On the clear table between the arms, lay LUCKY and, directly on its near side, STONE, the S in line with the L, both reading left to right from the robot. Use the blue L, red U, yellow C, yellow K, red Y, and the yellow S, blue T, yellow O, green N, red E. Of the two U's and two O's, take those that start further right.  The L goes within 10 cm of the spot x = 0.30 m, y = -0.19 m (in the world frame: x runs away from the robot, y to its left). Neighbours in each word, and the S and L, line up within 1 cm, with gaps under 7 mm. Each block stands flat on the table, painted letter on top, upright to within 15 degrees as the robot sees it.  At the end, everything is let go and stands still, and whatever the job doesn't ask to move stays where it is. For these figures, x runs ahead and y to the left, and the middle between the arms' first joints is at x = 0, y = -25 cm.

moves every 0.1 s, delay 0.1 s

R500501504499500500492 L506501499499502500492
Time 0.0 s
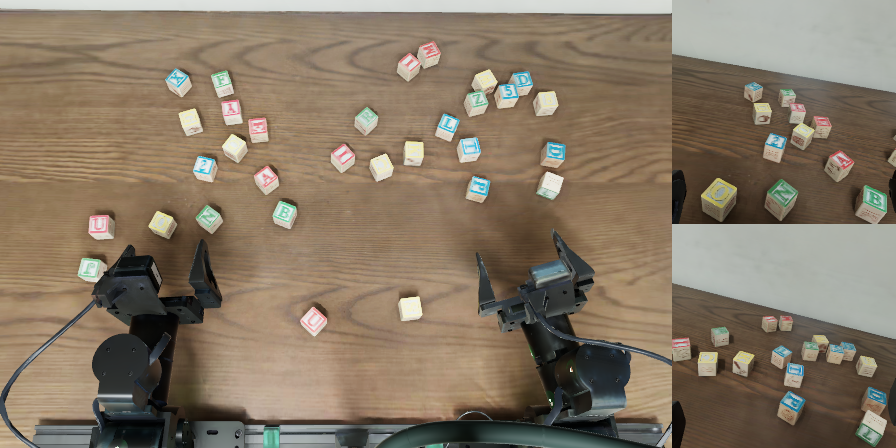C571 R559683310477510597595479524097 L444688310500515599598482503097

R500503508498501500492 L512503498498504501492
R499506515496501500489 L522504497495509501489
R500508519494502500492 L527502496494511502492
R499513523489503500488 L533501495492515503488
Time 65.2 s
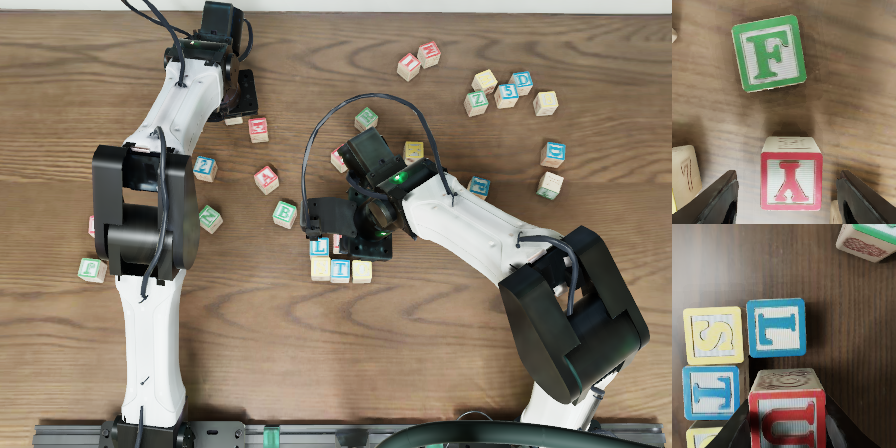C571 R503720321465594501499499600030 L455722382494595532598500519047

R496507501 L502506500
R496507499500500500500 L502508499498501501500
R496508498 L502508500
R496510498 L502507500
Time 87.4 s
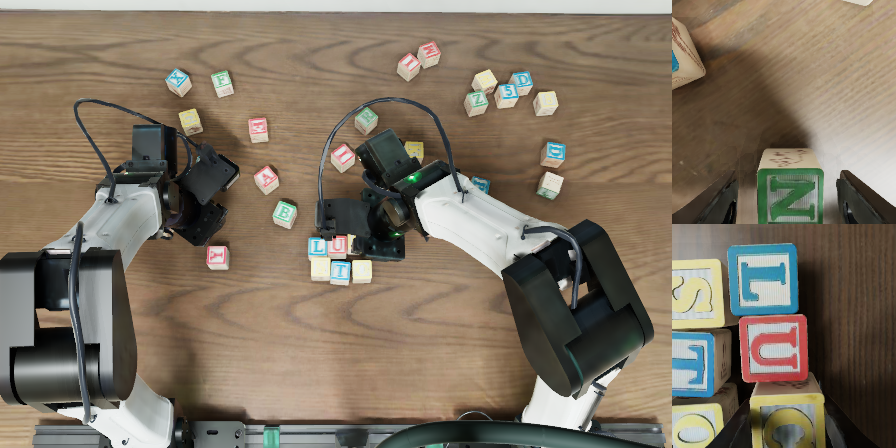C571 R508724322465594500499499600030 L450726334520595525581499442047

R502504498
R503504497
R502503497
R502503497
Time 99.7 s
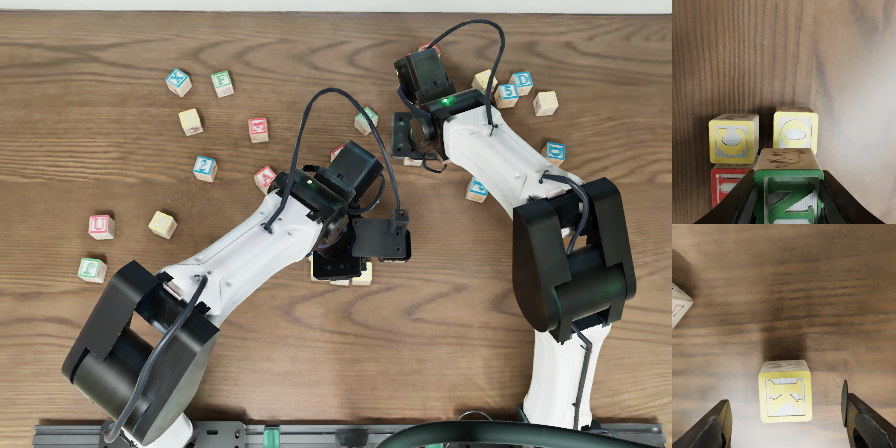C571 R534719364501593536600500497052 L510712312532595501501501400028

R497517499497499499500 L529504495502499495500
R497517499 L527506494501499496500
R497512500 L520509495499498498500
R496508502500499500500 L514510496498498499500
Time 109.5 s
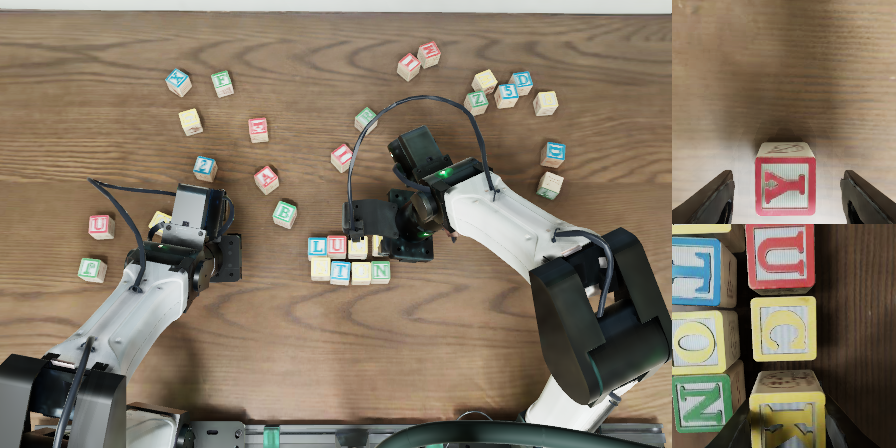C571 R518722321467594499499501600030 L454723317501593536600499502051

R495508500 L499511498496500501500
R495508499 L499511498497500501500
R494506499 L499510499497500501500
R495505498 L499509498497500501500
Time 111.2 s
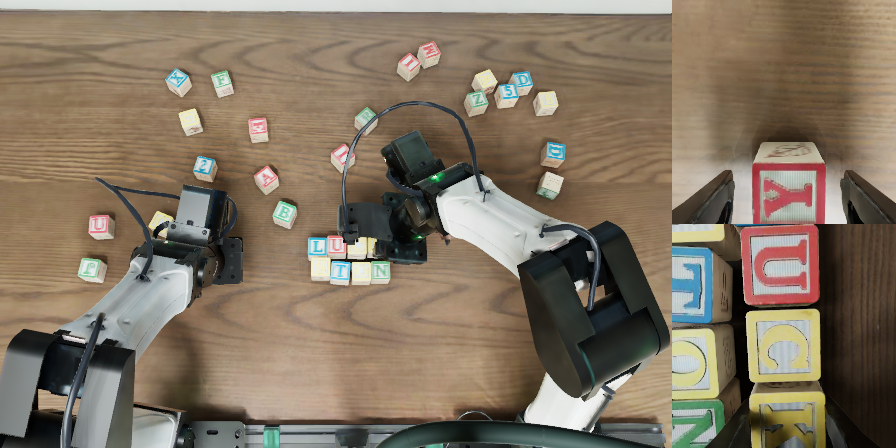C571 R517725321467594499499500600030 L454727316500595532600500502051

R501502500499500499500 L500500501500500500476
R501504500 L500500501500500500476
R501504500499500499508 L500500501500499500483
L500499501500500500493
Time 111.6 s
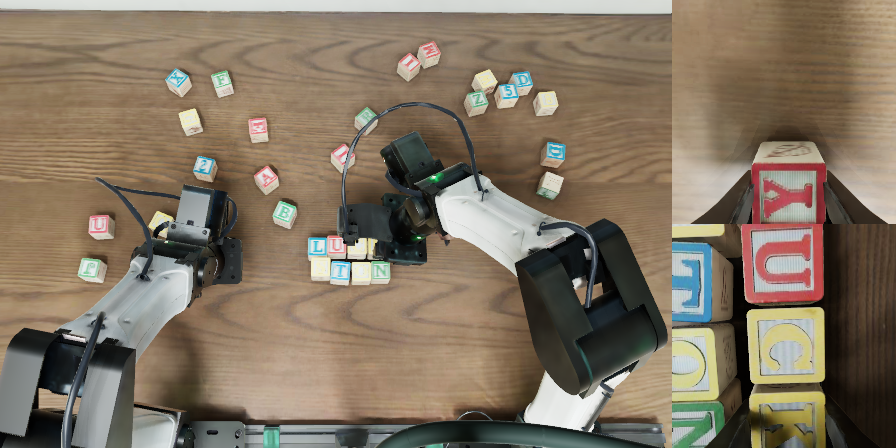C571 R517726321467594498499502600030 L454727316500595531600500502030

R500499502500500500514 L501494503502500499494
R500499502500500500506 L501488504504500499494
R499494503502500501500 L501478505507500498504
R499488504503500501500 L501468506510500498500
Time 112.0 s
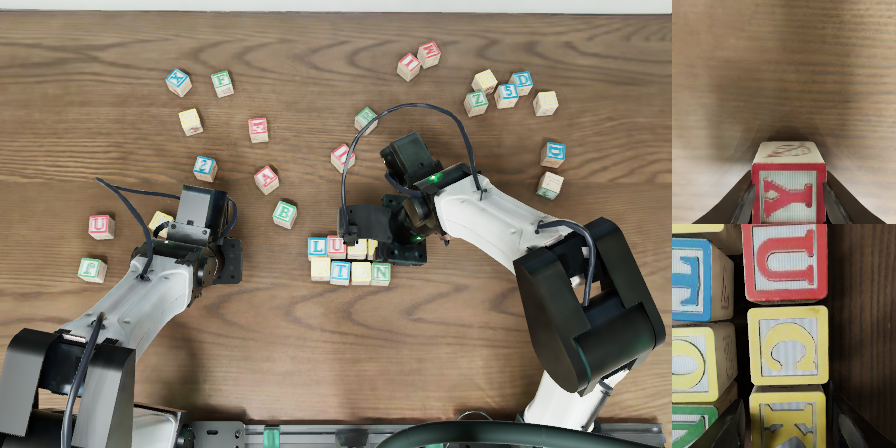C571 R517727321467595498499502600037 L454726317500594533600500502029

R498477504505500502500 L502461505513500497500
R498467505507500503500 L502460504513500497500
R497456506510500505500 L505463502508504498500
R497451506511500505500 L509467500503509499500
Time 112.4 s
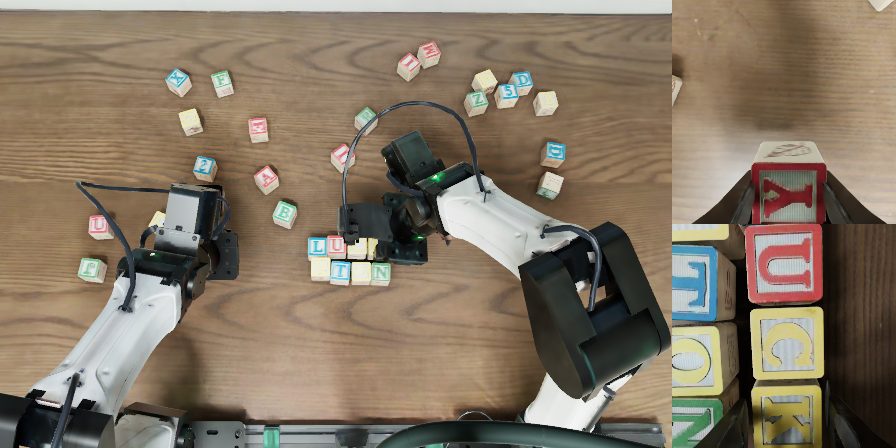C571 R517724321466594500499500600037 L454716318502590543600498502029

R503454504508505504500 L522471505501516499500
R509458503505509502500 L534471509503523498500
R522465505503517501504 L543479508502527498500
R533470507503523501500 L545487504499529498500
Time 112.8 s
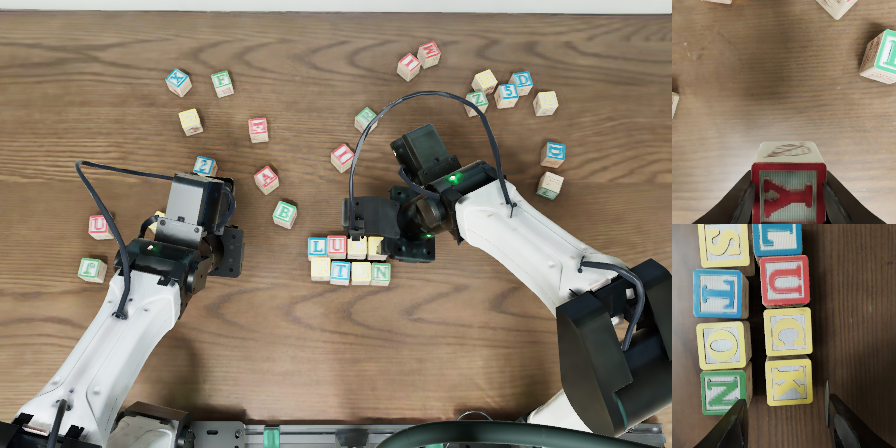C571 R518713320464593505502496600037 L459709319506590542599499488029

R542478507503527500505 L546494502497529499500
R547487502500529499500 L546494502497529499500
R548492500499529499505 L546493502498529498500
R548493500499529499500 L546493502498529498500
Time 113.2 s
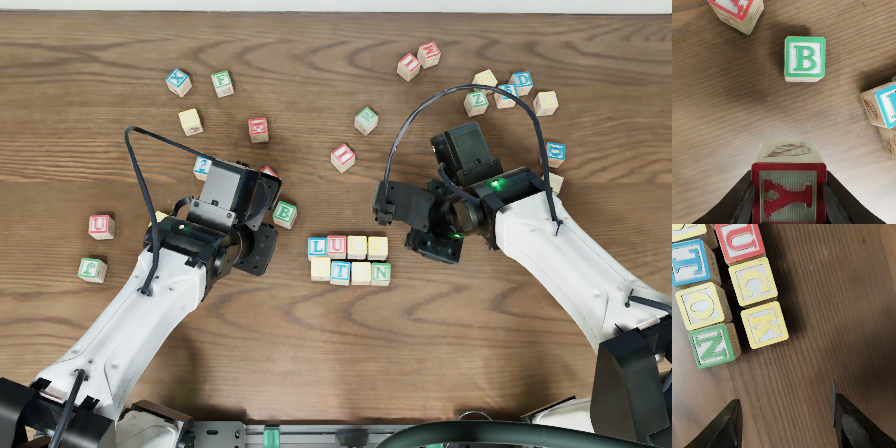C571 R531708321467593515531495595044 L473708320516592535591499458029

R548493500500529499500 L546493501498530499500
R547493500500529499500 L546494501498530499500
R547493500500529499505 L546493501499530499500
R547493500500529499505 L545493501499530498500
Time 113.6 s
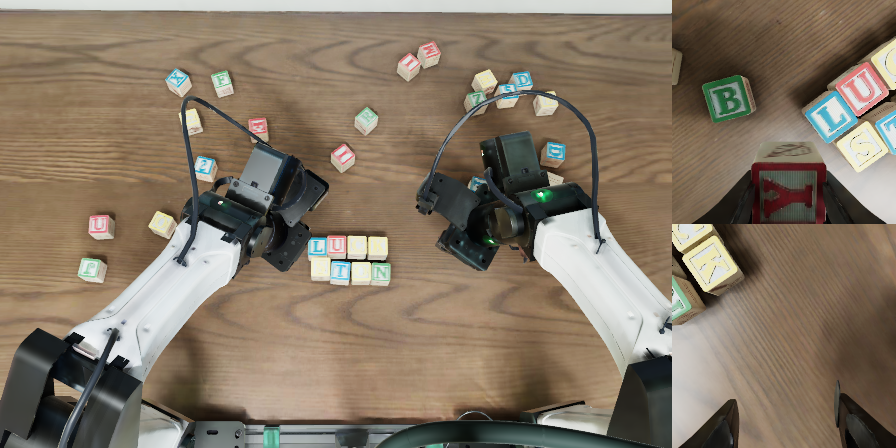C571 R543708321472594521554497584047 L485708321522594527578499437029

R548493499500528499500 L546493500499530499500
R548494498500528499500 L546494500498530499500
R546494497500527500500 L545494499499529499500
R542495496500525500500 L541495499499527498500
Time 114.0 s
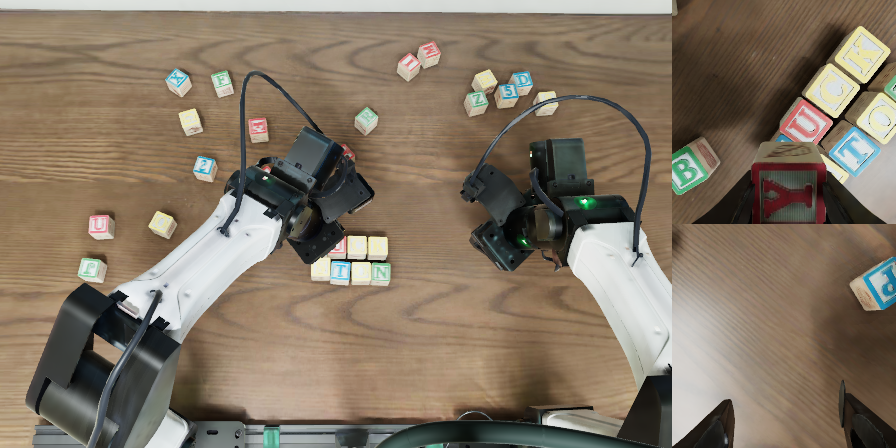C571 R559707322480594527578498563050 L499708323526595516555499416029

R533495496500520499500 L533494498499522498500
R528495497500519499500 L527497498499520498500
R524494497500518499500 L523499498499519498500
R523494496500518499500 L521501497498518498500
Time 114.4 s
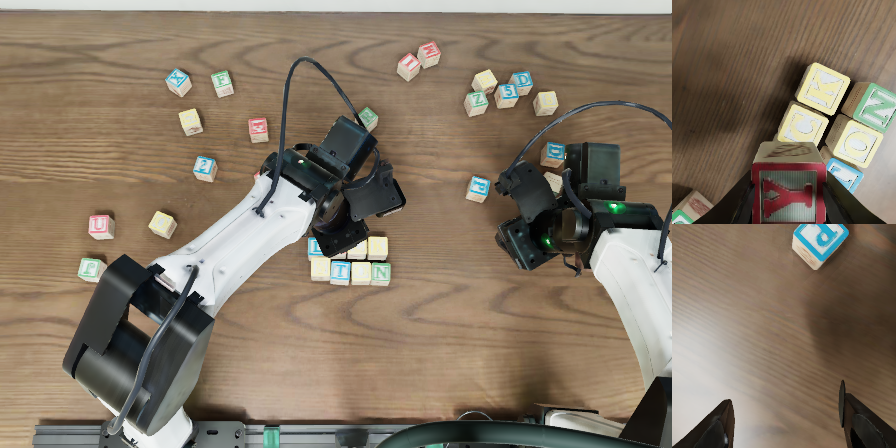C571 R568707322485594529588500547050 L506709323527596510537500407029

R520494496501515499500 L518500496498516497500
R518494496501515499500 L515500496499516497500
R517494497501516499500 L513500496499517497500
R516494497501517499500 L513501495498518498500
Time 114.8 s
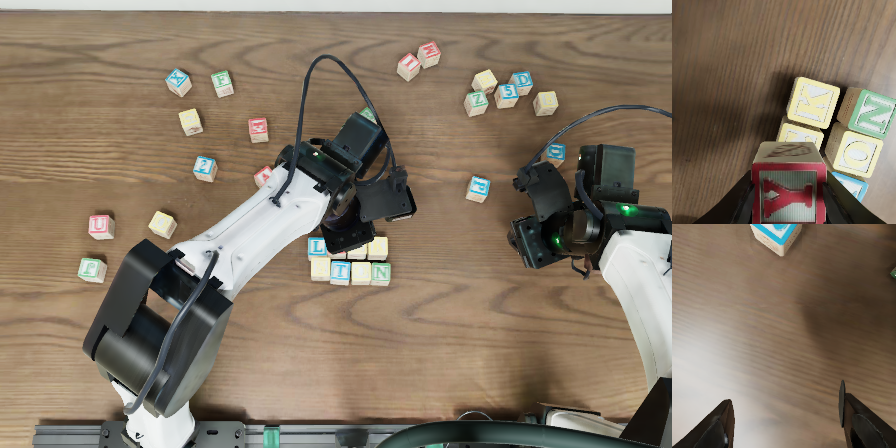C571 R571707322488595530593500536050 L509711324527596507526499403029

R515494498501516499500 L512501495498517498500
R515494498501516499500 L511501495498517498500
R515494498501517499500 L510501496499517497500
R513494498502513498500 L510499496499513497500
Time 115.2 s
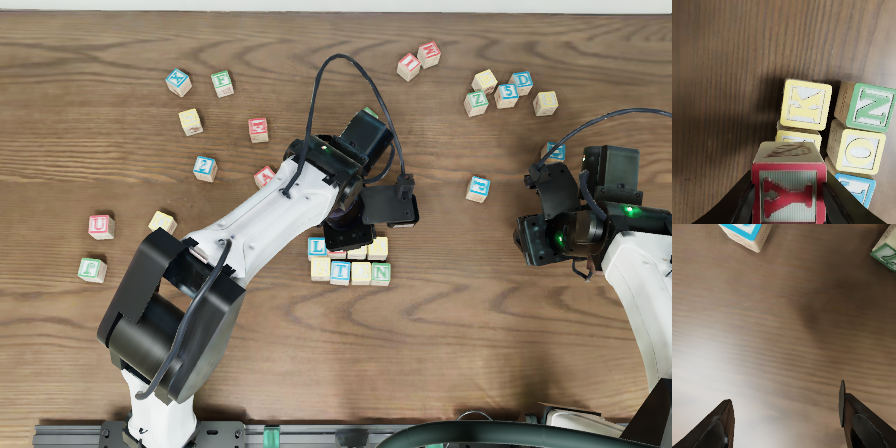C571 R573708321491595530597502523050 L510713323526597502512499401029

R511494499502510498500 L509497496498509496500
R509493499502506498500 L508495496498506496500
R508493500503505498500 L508495496498504496500
R508493500503503498500 L508495496498503496500
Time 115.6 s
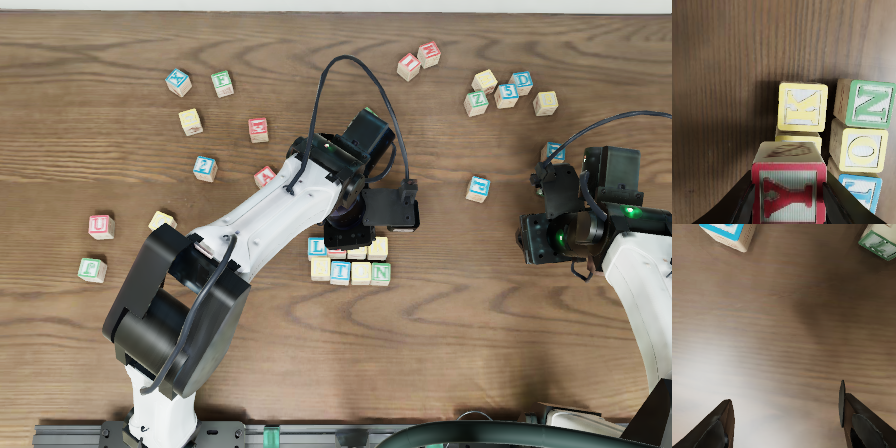C571 R574708321493595530599503516050 L510714323525597500505499400029

R508493500503503498500 L508495496498502496500
R506494500502502498500 L507496497498502497500
R504497499 L505497497
R502499499 L503499498
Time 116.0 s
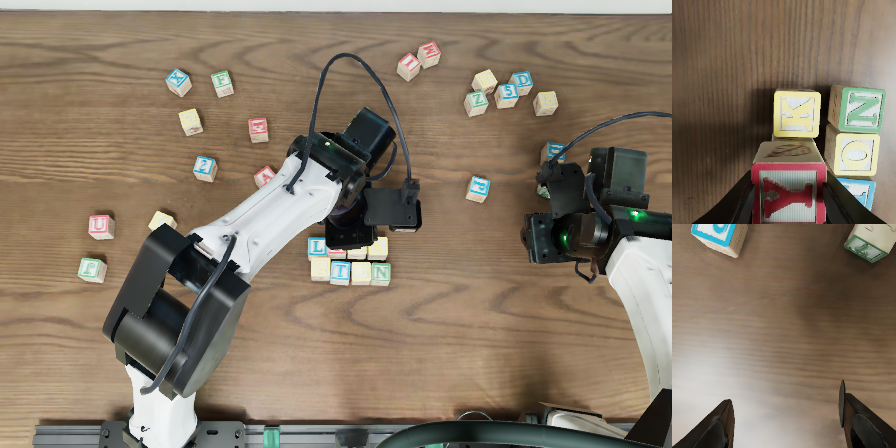C571 R576706321495595532599501514050 L511712323528596499503498400029

hold
hold
hold
hold
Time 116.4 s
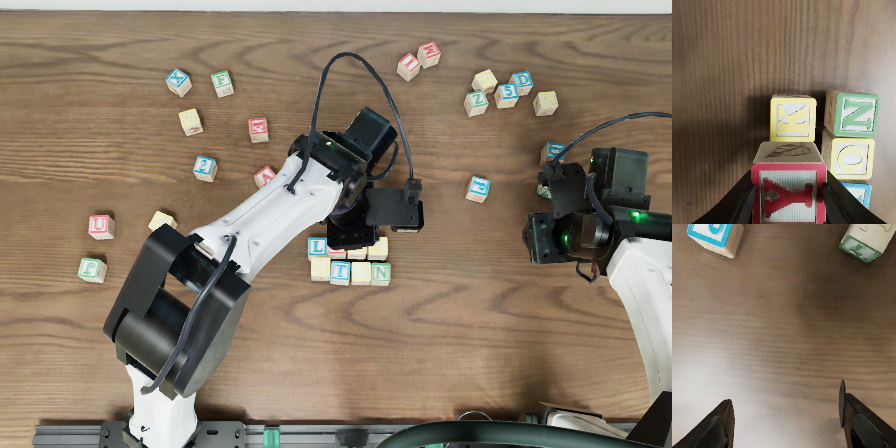C571 R576706321495595532599500514050 L512712322529596498502497400029

L506501500501500499500
L512501500502500498500
L522502501504500496500
L529502502505499495500
L530502501504498494500
L529502500503497494500
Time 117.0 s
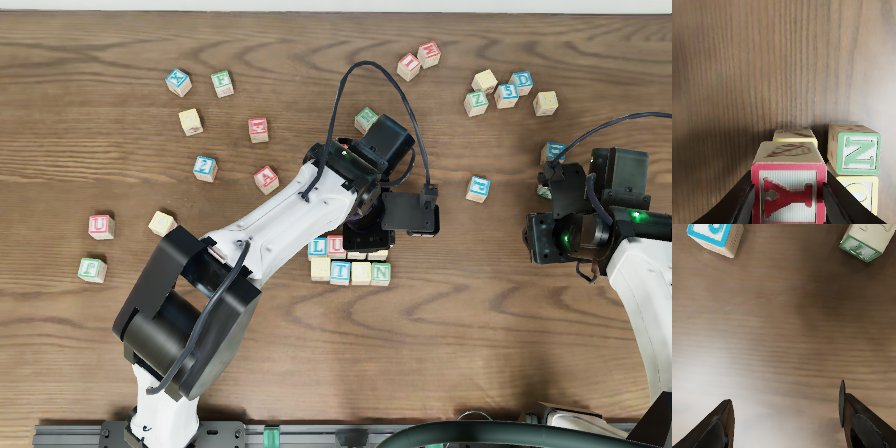C571 R576706321495595532599500514050 L520713322533594502499502400029

L522504502502496495500
L516506502501496497500
L508514502499496500500
L504519502498497501500
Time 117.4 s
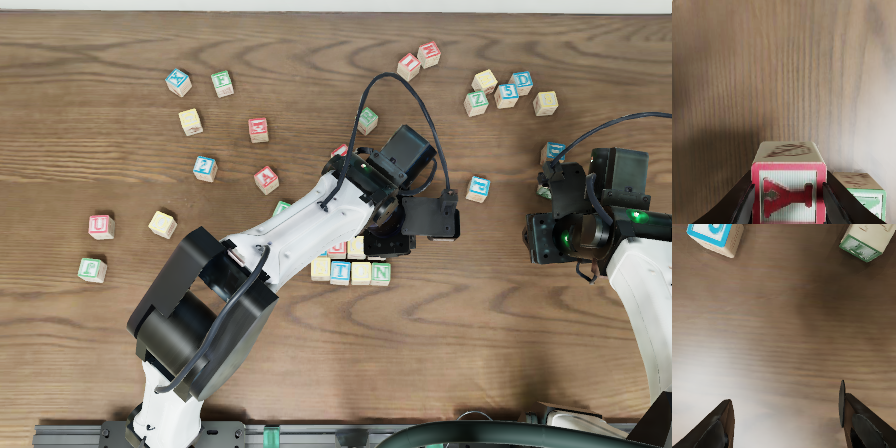C571 R576706321495595532599500514050 L527714322537593504499505400029

L501515503498497501500
L499513502498497502500
L498511503498497501500
L498511503499497501500
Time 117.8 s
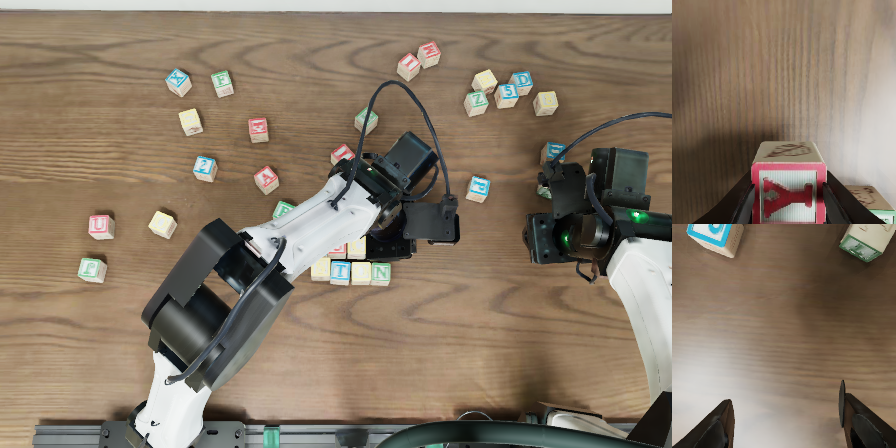C571 R576706321495595532599500514050 L527720322535594502499502400029

L497510503499497501500
L496508503499497501500
L494509502498497502500
L494509502498497502500
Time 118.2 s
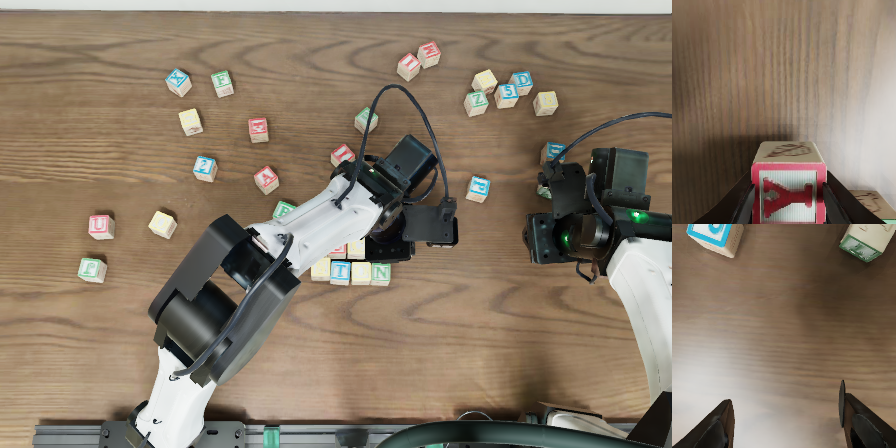C571 R576706321495595532599500514050 L527723321534594500499500400029

L494508502498497502500
L493507502498498502500
L494505502499498502500
L495503503
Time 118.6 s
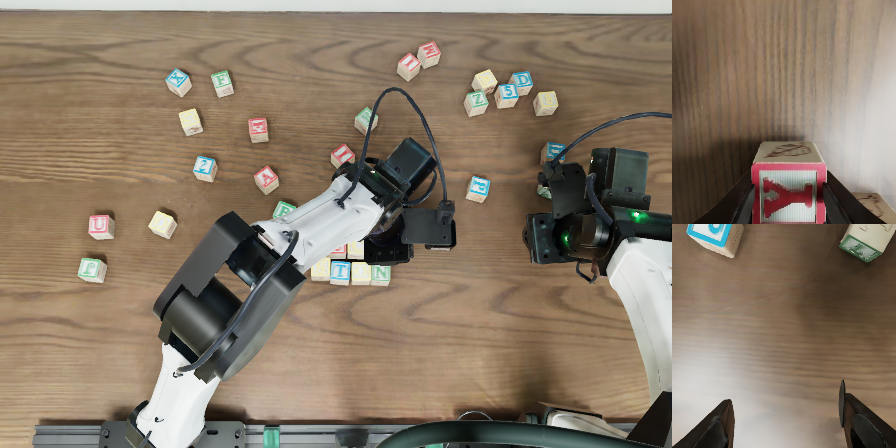C571 R576706321495595532599500514050 L526725321532595498499498400029

L496501504
L496501504
L496501504
L496501504
L496501504
L497501503
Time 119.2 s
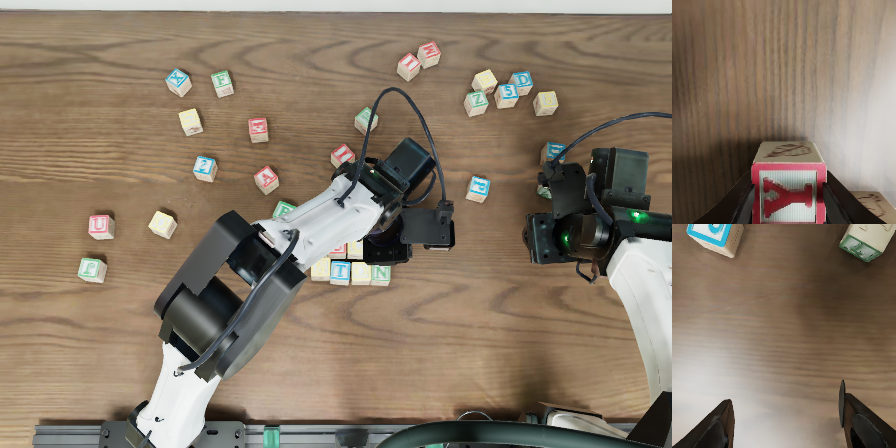C571 R576706321495595532599500514050 L526725321532595498500498400029

L498501501
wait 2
L499502500
L499504500
L499504500499499500508
L500504500
L500504500500500500514
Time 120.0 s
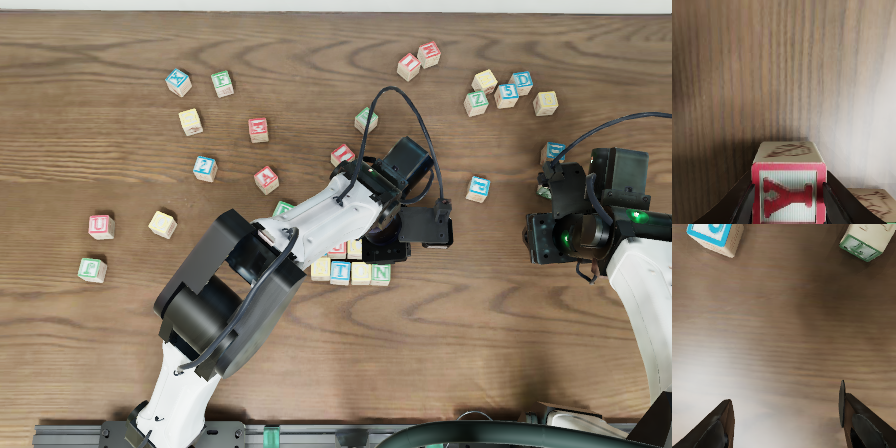C571 R576706321495595532599500514050 L525726321531595498501498400029

L500502500500500500506
L501496501501500499500
L503490502502500498500
L503480503504500496500
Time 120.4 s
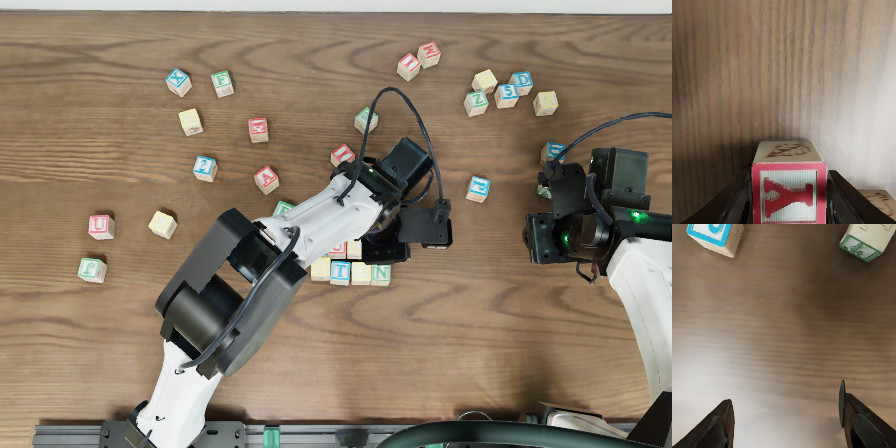C571 R576706321495595532599500514050 L525726321531595498501497400036

L504470504506500495500
L504459503507500494500
L504449503508500493500
R495500503 L497448502507500494500
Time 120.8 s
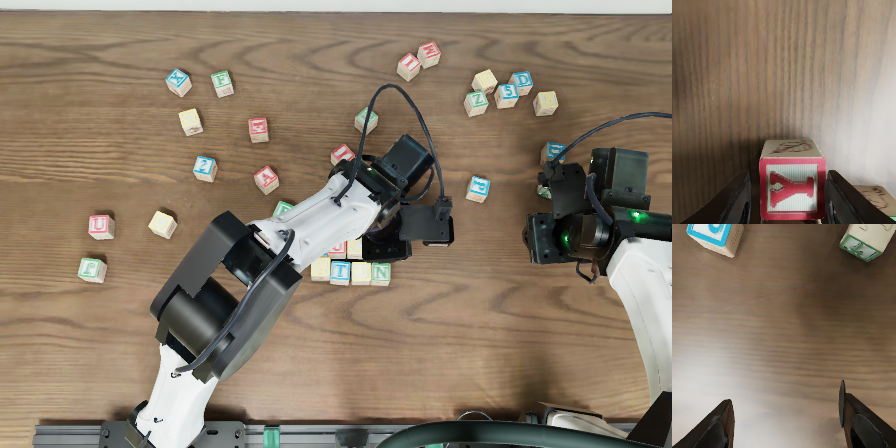C571 R576706321495595532599500514050 L526722322533595500501500400036

R490500506 L490452502505500495500
R480501511501500500500 L478461502504500496504
R472501516502500500500 L470468502504500496500
R466502521504501501500 L463476498503501497505
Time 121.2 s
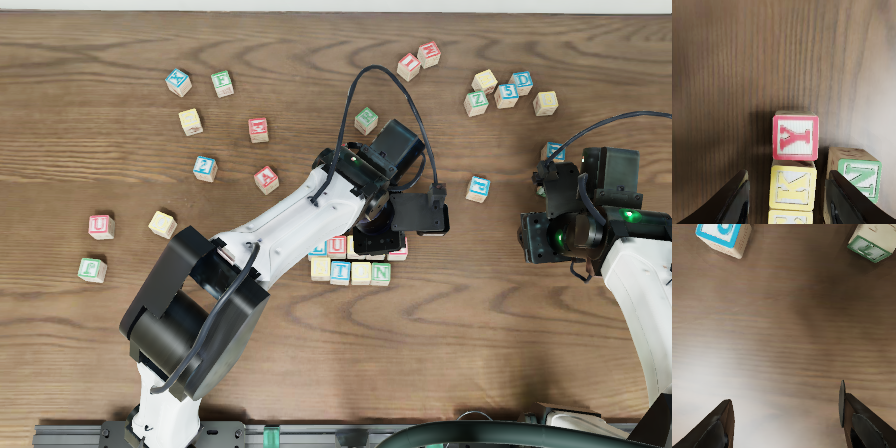C571 R572706322495594533599500515050 L520711324535594505505503400039

R464502524504502501500 L459485492
R462502525504503501500 L459490490500503498500
R461501526504503501500 L460491489500503498500
R461497530506503501500 L461490489500503497505
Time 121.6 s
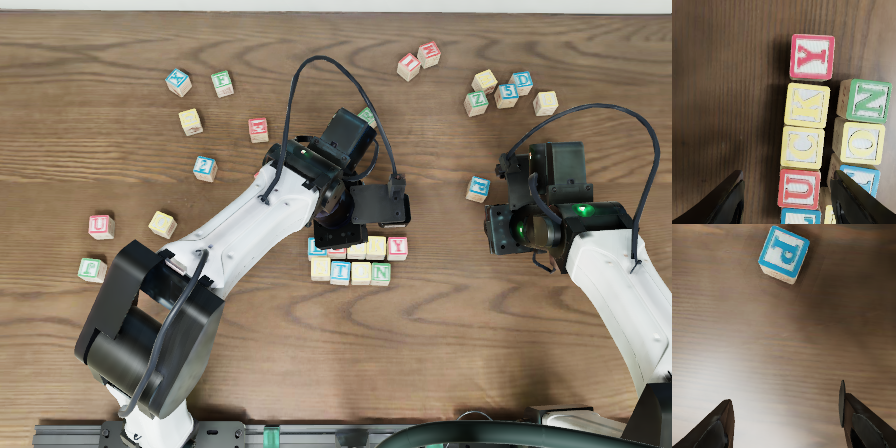C571 R560708326494594534599500516050 L505710324533594505509503400042

R461495532507503501500 L462489490501503497505
R460495532507503501500 L462490490501503497505
R459496531507503501500 L462491489501503497500
R459495531508503501500 L463492489501503497500
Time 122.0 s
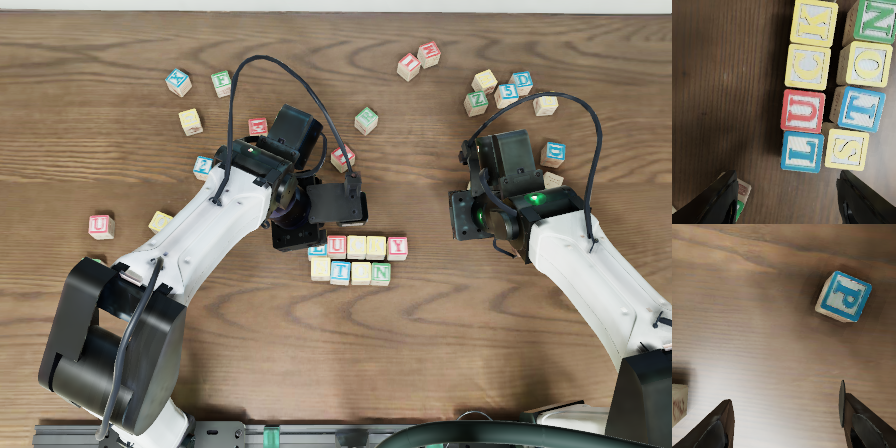C571 R548709333494592539599500516050 L490709323533594506512502401049

R459496531508503501500 L463492489501503497500
R458496531507503501500 L464492490501503497500
R457496531507503501500 L464493490501504497500
R457496531508503501500 L464493490501504497500
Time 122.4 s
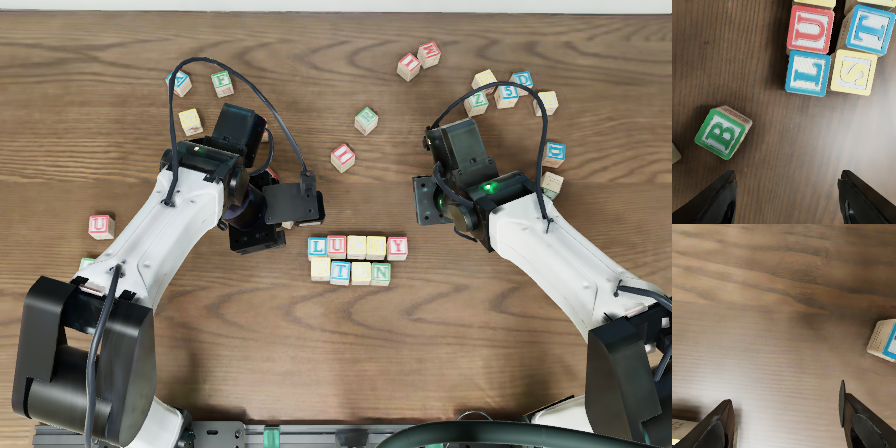C571 R537709339494590543599500515050 L478708322532595505516500401049

R457496530508502501500 L464493490501504497500
R456497529507502501500 L465493490502504497500
R455497529507502502500 L466494491502504497500
R455498529508502502500 L466494490502504497500
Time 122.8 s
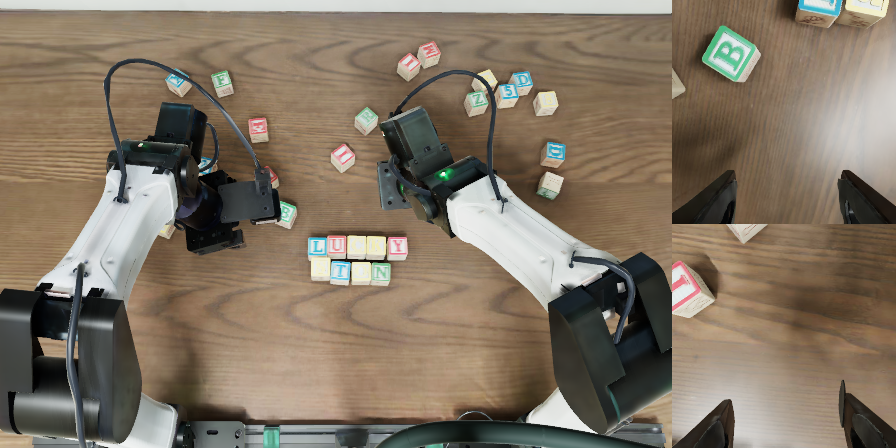C571 R525710346493588547599500515050 L463708322532595505519499402049

R455498529508502502500 L466494491502504498500
R454498528508502501500 L466494492502504498500
R454498528508502501500 L467494494503504498500
R453499527508501501500 L470493497503504498500
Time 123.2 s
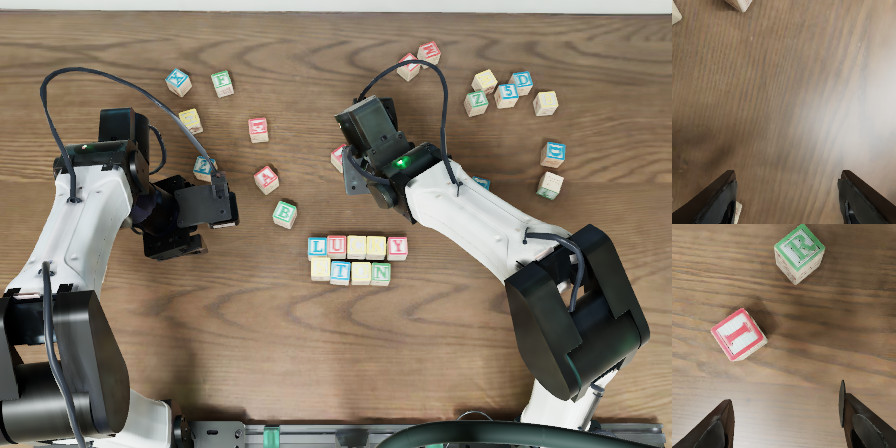C571 R510710354493585553599500514050 L448708319532595504522496402049

R454499527508501501500 L473493500503504498500
R454500526507501502500 L480494502503504498500
R454500525507501502500 L485496502503504498500
R454502524507501501500 L491496501503504498500
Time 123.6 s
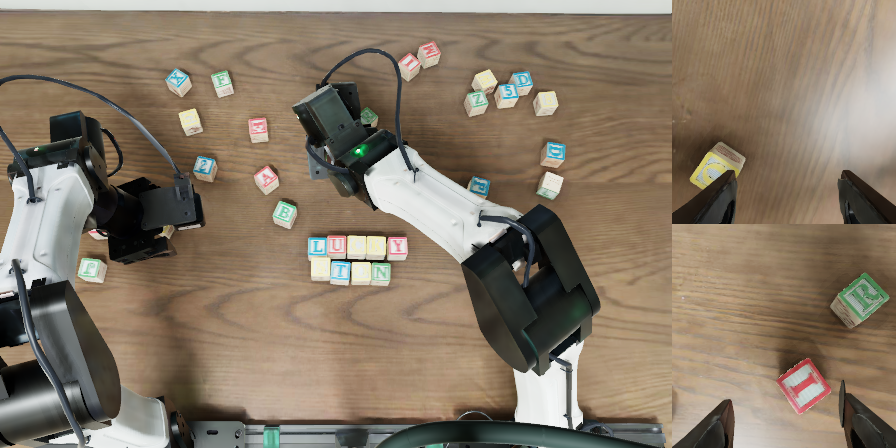C571 R499710360491582557599500514050 L439707318532595504523497403049

R454503522506501500500 L494496501503504499500
R454505521506501500500 L499496501502504499500
R454504521506501500500 L501496502502503498500
R456504520506501500500 L502496502502503498500
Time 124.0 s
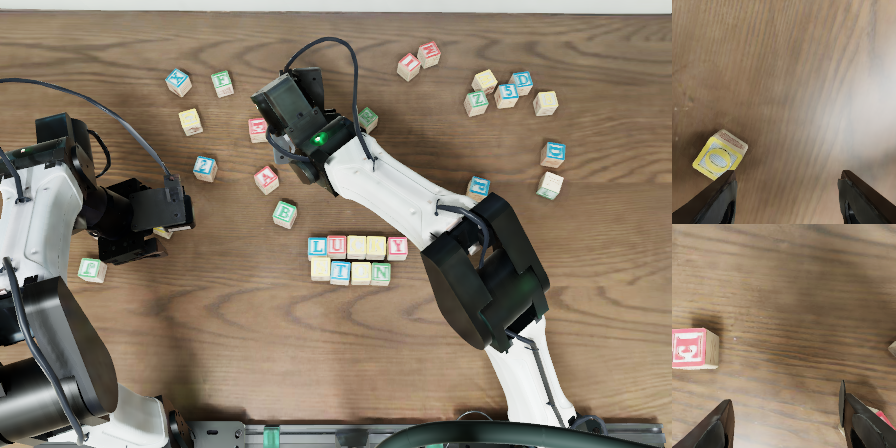C571 R484710368491578562599501514050 L437707318532595504521497402049

R459505518506501501500 L502496502502503498500
R467505514505501501500 L503496502502503499500
R473508511504501500500 L503496501502502499500
R476510509504501500500 L503496501
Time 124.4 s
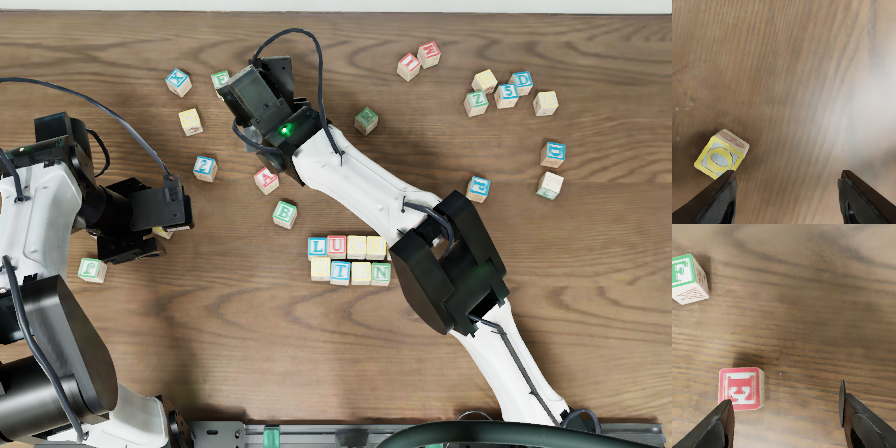C571 R475711373490575565599501514050 L437707318532595504520498402049

R477511507504501500500 L503496501
R480512504503500500500 L503497501
R483512502 L502497501
R485512501503500500500 L501497501
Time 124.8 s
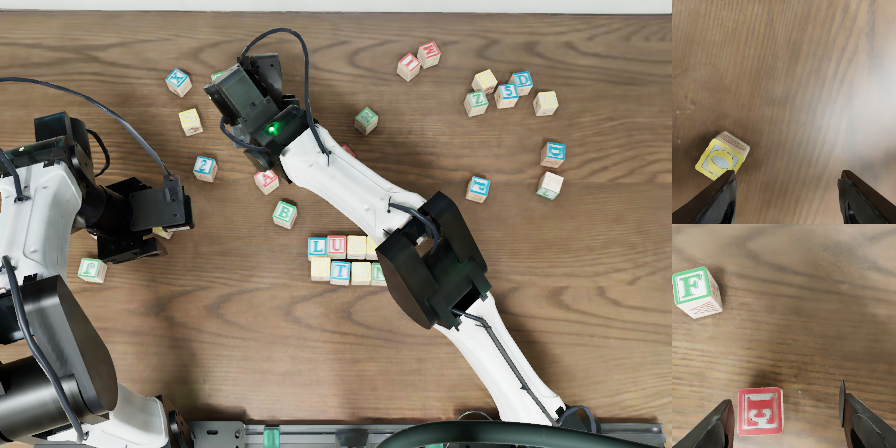C571 R472713375490574566599501513050 L437707318533594505520498402049

R486513501503500500500 L501498501
R486512501503500500500 L501498501
R486513500
R487513501503500501500
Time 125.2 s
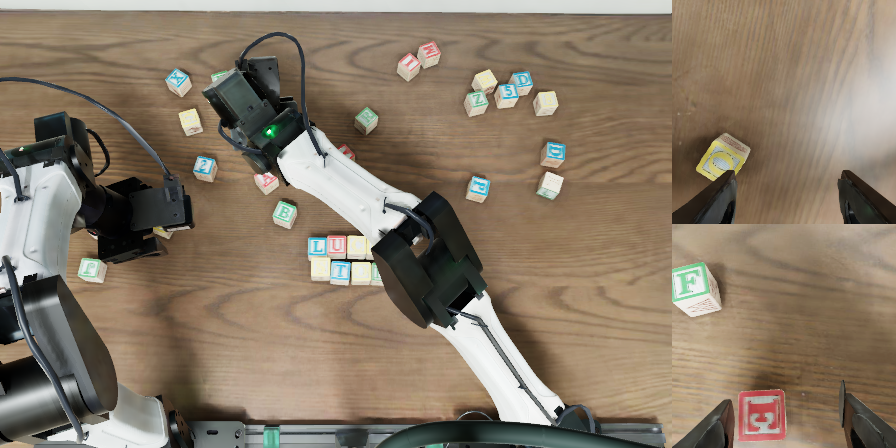C571 R471715376491574567599500513050 L437707318533594505520498402049

R487510501503500501500 L499498500
R488509499
R489510498
R489510498
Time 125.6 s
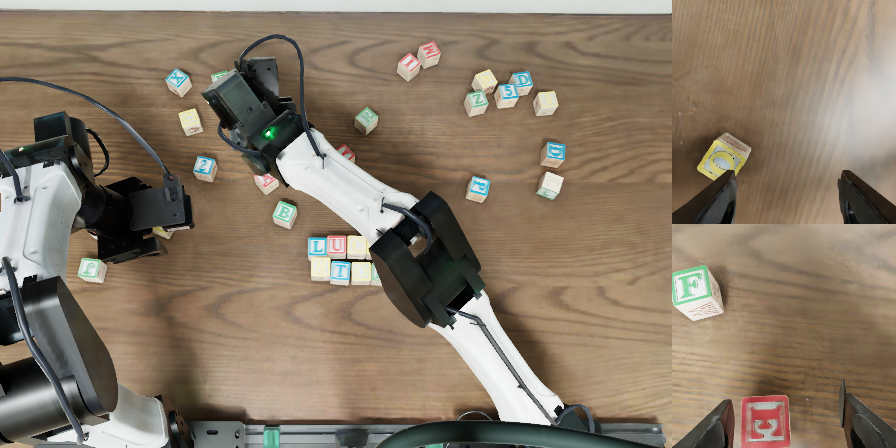C571 R471715376491573568599501513050 L437707318533594505520498402049

R489510498
R489509498
R491507498
R494501500
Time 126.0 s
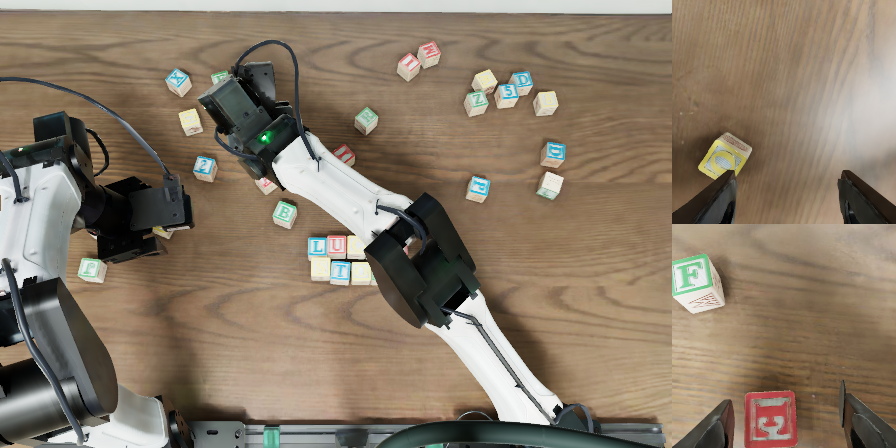C571 R469718375491573568599500513050 L437706318533594505520499402049

R497496503
R499495504
R500499502
R501502500
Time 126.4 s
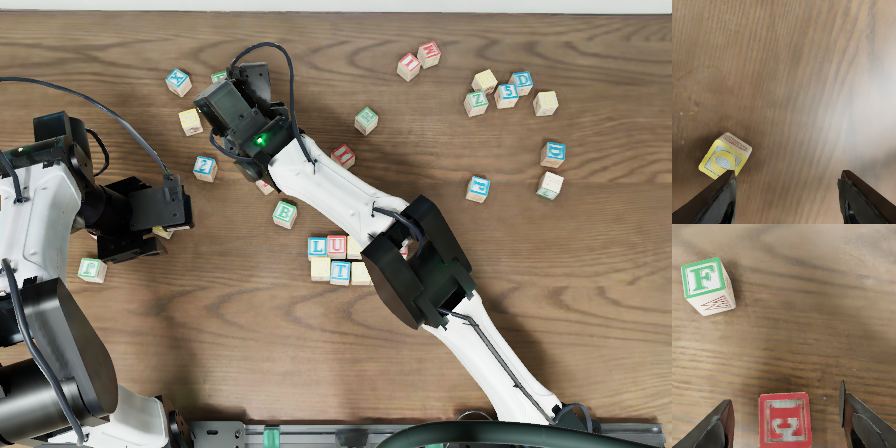C571 R468717376490572569599501513050 L437706318533594505520499402049

R502504500
R502503500
R502503499
R502503500
R502503500
R502503499
R502503499
R502503499
R502503499
R502503499
R502503499
R501502499
hold
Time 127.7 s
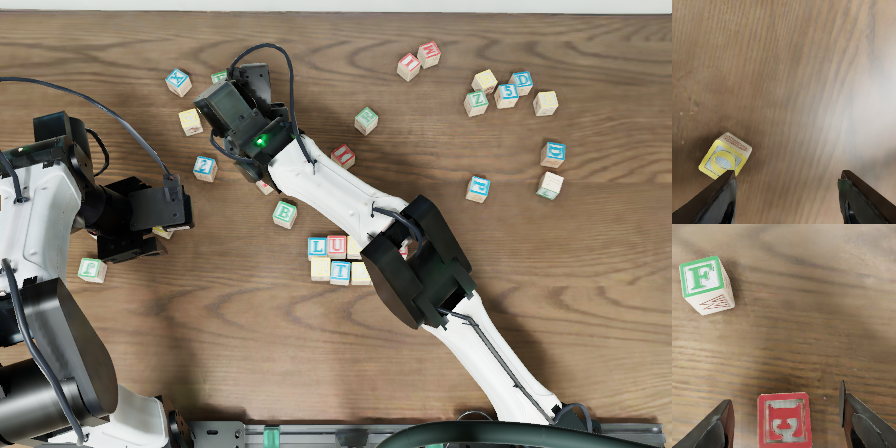C571 R468718376491572569599500513050 L437706318533594505520499402049

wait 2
R498502500
R497505500
R496511500
R495515500500499500500
R496512499
R497511498
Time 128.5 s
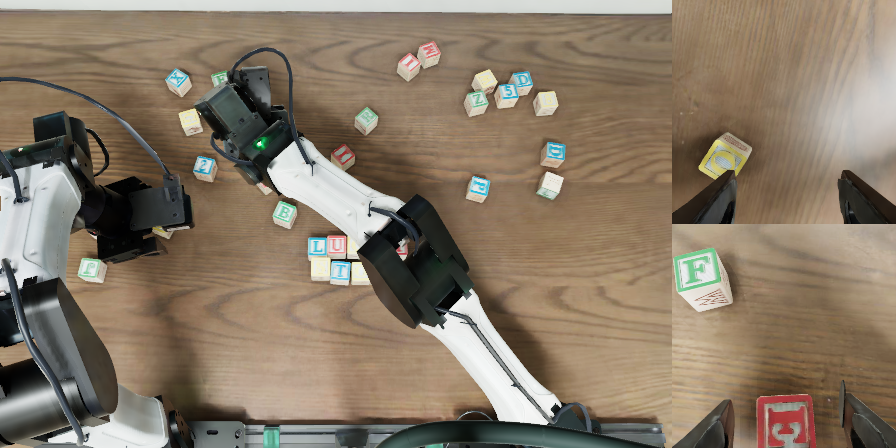C571 R467720376490572569599500513050 L437706318533594505520499402049

R498511498
R498512498
R498514497499499498500
R498515497
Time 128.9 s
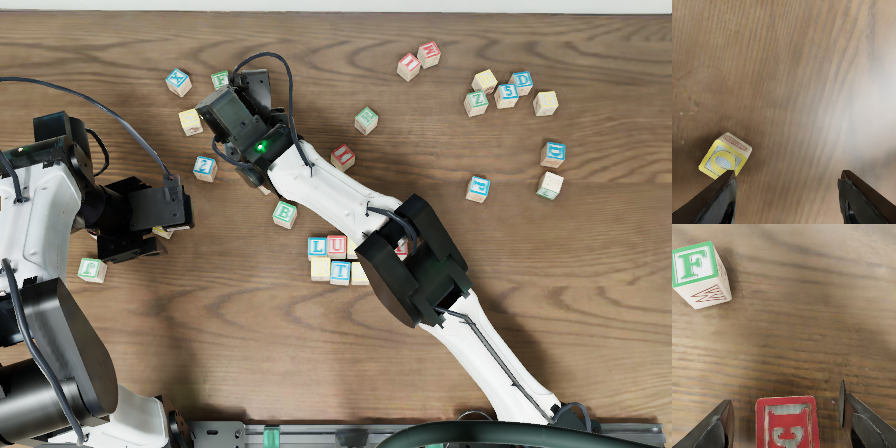C571 R467722376490572569599501513050 L437706318533594505520499402049

R498511498
R497508498
R497506498
R497505498
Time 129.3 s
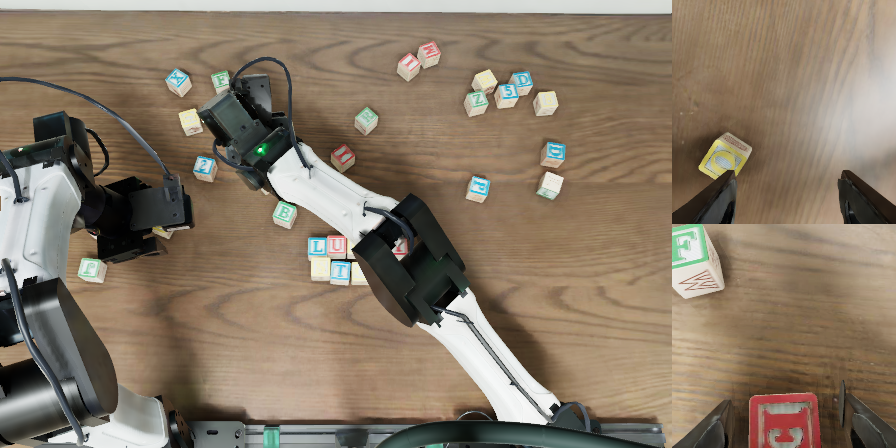C571 R467725376491572569599500513050 L437706318533594505520499402049

R498505497
R498505497
R498504497
R497503498
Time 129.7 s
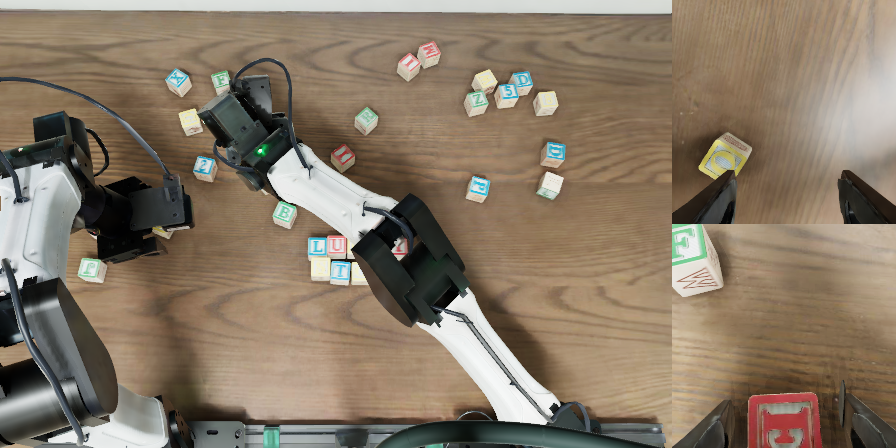C571 R467726376491572569599500513050 L437706318533594505520499402049

R498503498
R498502498
R497500499
R498499499
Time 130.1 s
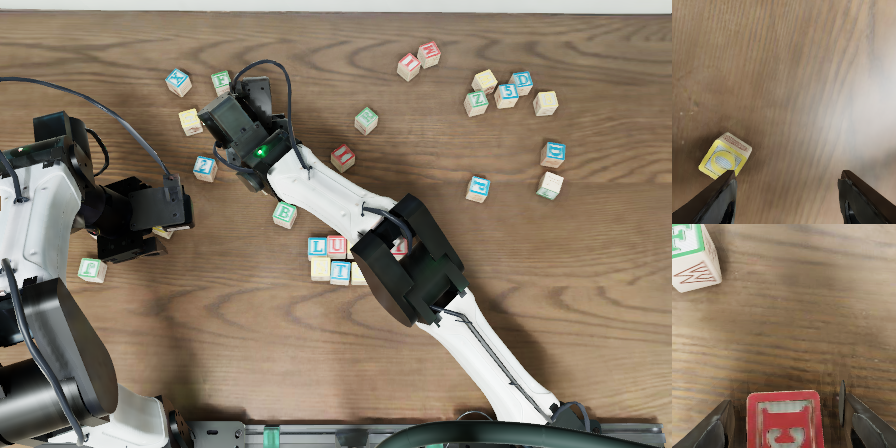C571 R467727376491572568599500513050 L437706318533594505520499402049

hold
R500498501
R500498501
R500498501
R500498501
R500498501
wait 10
R500499501500500500478
